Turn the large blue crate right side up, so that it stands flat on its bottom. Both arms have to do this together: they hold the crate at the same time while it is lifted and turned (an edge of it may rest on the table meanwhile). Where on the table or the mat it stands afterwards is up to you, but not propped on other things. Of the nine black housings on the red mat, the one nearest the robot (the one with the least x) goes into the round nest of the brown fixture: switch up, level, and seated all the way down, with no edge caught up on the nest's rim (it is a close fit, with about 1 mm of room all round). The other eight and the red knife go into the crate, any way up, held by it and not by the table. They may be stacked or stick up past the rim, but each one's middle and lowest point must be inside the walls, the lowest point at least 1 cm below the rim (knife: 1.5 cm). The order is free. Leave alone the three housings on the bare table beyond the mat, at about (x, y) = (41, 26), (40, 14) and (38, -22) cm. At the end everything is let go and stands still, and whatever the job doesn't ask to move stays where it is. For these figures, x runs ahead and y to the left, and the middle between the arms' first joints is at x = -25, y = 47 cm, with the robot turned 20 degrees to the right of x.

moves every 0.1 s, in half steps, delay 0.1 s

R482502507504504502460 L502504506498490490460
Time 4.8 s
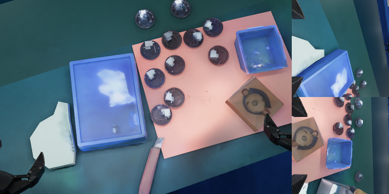C575 R588730307482561577597499524108e579714184 L421729283523558578596499472108e431691153

R465504516506508506460 L505508512497482478460
R421508530515514513460 L511510525496468460460e530558541
R394510543521520517460 L514518533491454448460e531566553
R354518547525526525460e426488454 L518514539490452452460
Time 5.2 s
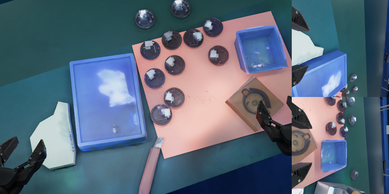C575 R580731312488553584599501514067e570716182 L424732285522557579597476491067e435699158

R340524548527534527469 L522510541490454458468
R320532545528540531483 L532502538487466477482e500540548
R300534546528542533494 L544500532480476493494e495548564
R298528548526536533500e478538587 L554486535476488509500
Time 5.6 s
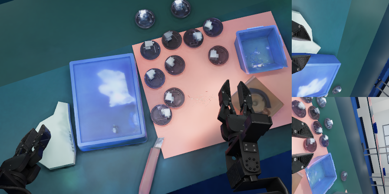C575 R553733323508532594598517486032e559716180 L429735292510562578587456524031e436709169

R309512556525530529500e483550643 L560482537473494517500
R327500563523524521500 L564480541469498520500e394534623
R329492569521518517500 L570482543465498520500e321496643
R343484564519510511500e474486742 L572496540471498517500e260430658
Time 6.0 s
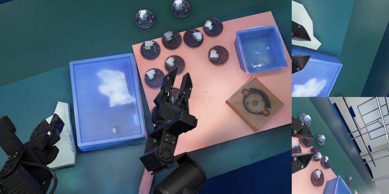C575 R519738333528521594585539466032e553722207 L437732298498575566587469537031e424714187

R351474562518500503500e473424792 L568512533477498515500e238342703
R376472536509484490500 L545528526497496518500e343390646
R395472521507474476500e489436631 L521540525513494525500e440452583
R438482471498460462500 L513544515536510534500e494492490
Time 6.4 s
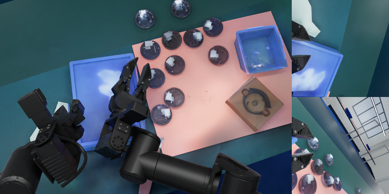C575 R493738340526519595585542468032e551715248 L447732307489577562588479542031e391702211

R476502425490450450500 L512538507552524539500
R515516401487448447500e647508473 L499544488552528547500
R533514394489450446500e648504453 L495544478553530551500e500486426
R540522412490468462500 L497538476540526544500e503490446
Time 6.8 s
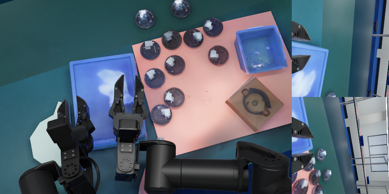C575 R489738325499520598600506500032e569711253 L447736311481543588597494524031e390700205

R529512440495476476500 L497534476528518533500
R511504471497486488500e537498478 L495524486511506513500
R506500494e513506479 L498510494
hold
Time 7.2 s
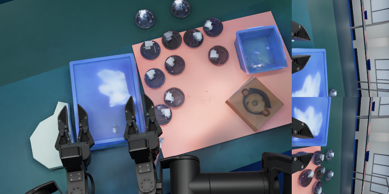C575 R493740315488524596598491515032e584710249 L446741308484524596599509514031e391699199

hold
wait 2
R500510502 L500510502
R498522504 L500522504
R498534506e492520468 L498534506
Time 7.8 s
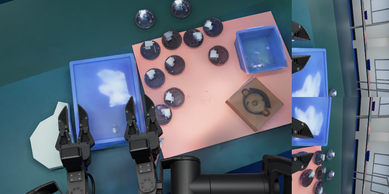C575 R494741315488524596599491515032e584711247 L446742308484524596599509514031e392700199

R498538504e490524458 L498536508
R504538500 L498530506
R502528500 L500524502
R500512500500500500469 L500514502500500502469
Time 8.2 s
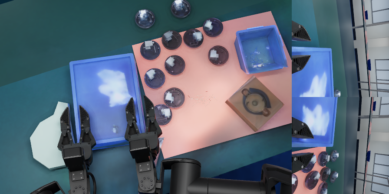C575 R493748316488524596599491515032e582714241 L446748309484524596599508515031e394702198

R500508500500500500469e497510478 L500512500498500502469
R504506500500502498479e499510478 L494512498496498502479
R506508498 L498512498
R504506498 L500512498
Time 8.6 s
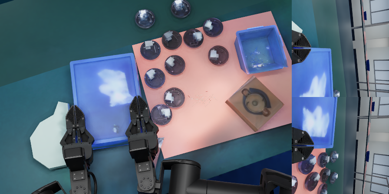C575 R493748316487523596599491515004e582715239 L446748309483523596599508515004e395703198

R504506498 L500512498
R504506498 L500512498
R504506498 L500512498
R504506498 L500512498
R504506498 L500512498
R504506498 L500512498
R504506498 L500512498
R504506498 L500512498
R504506498 L500512498
R504506498 L500512498
R502484504496500498497 L500488504494500500497
R501464512494498498497 L502464508492500500497
R498428540484498499497 L500428534484498499497
R493402566476496497497e494484540 L495404558476496495497
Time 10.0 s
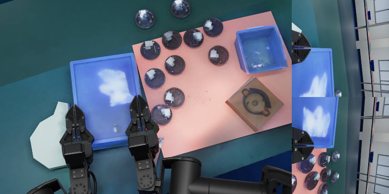C575 R493746317488531594598490516004e582714242 L447745310483531594598509515004e393702201

R487394591472496497497e469484554 L490396581472496493497
R485412597464498498497 L486410587466496494497e521528599
R483422599464498496497 L483420591466496492497e540534618
R483430599466498496497 L483428591467494490497
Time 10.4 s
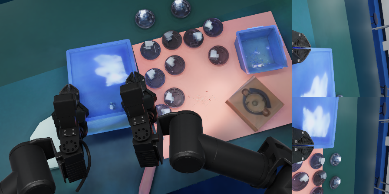C575 R490733331486557581597490523004e576708254 L445733322481557580598510516004e392702217

R484450585468498496497 L484448579470496492497
R488462573472498495497 L488460571472496491497
R490478549474498495497 L490478547476496493497e439376601
R490484533478498497497 L488484531480498499497
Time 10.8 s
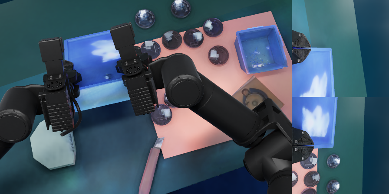C575 R488726345488576564596492527004e565696271 L442726334484577562598506517004e392694242

R495494514488500497497e500448536 L495494512486500499497
R498496502494500498497e517460525 L498496502494500498497
Le490478504
Le490480504
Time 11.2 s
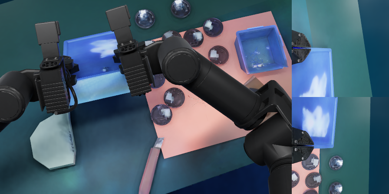C575 R487726347489582556596493528004e563688277 L442726336485582555598507517004e388685249

R496496502 L498496502
R498496502
R498498500
hold
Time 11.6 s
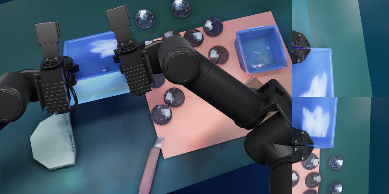C575 R487726347489582556596493529004e563687278 L442726336485582555598507517004e387683249

L498498500500500500527
L498498500500500500527
L500498500500500500522
L500500500500500500508
hold
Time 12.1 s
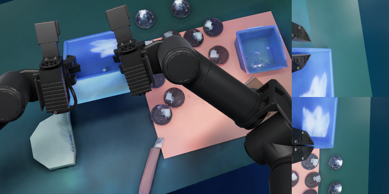C575 R487725347489582556596493529004e563687278 L441725336485582555598507517028e387683249

hold
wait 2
L486490507502500502500
L471480515506500502500
L429466516512500501500
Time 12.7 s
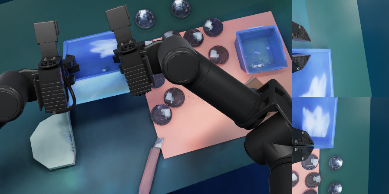C575 R487725347489582556595493529004e563687278 L440724337485581556598507517029e386681247

L394460509516500503500e435422433
L405492475530500508500e429412393
L433528443543500510500
L486576417539504510500
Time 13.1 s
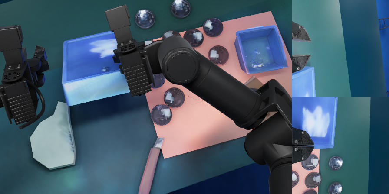C575 R487725347489582556595493529004e563687278 L422718338482567572598506519029e375669234

L512574427524504507500
L528586428522504503500
L519556449524502505500
L523584433524502505500
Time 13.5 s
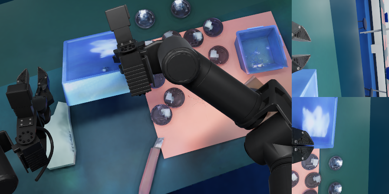C575 R487725347489582556595493529004e563687278 L424728327481544588598507518029e373668222

L518556451526502505500
L526594425530504506500
L559546447550504507515
L592542449544502508515e594640449
